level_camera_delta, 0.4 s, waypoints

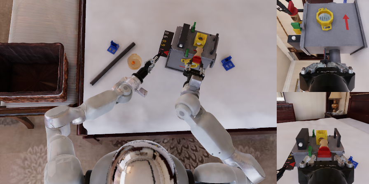R 286 1030 489, 28 42 87, 95 2 -31, 40. L 130 1148 581, 66 0 75, 1 100 0, 4. Camera 1278, 1 95 31, 100 -1 0

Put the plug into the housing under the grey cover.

R495497509496496500460 L500500500500500500496
